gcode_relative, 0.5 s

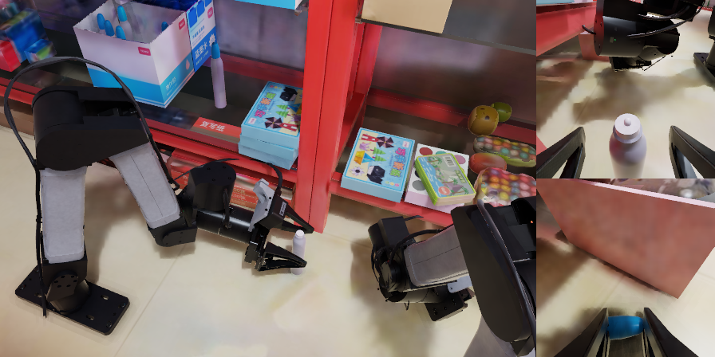R 275 -315 22, 55 -65 -52, -81 -57 -13, 29. L 210 -31 86, 15 -97 -20, -99 -15 -1, 69. Camera -221 -142 736, 63 25 -74, 38 -93 0

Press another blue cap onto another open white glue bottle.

T1 G91 G1 X0.5 Y1.2 Z1.6 A0.3 B-0.6 C-0.1 S18.2
T2 G91 G1 X0.0 Y0.0 Z0.0 A0.0 B0.0 C0.0 S68.5
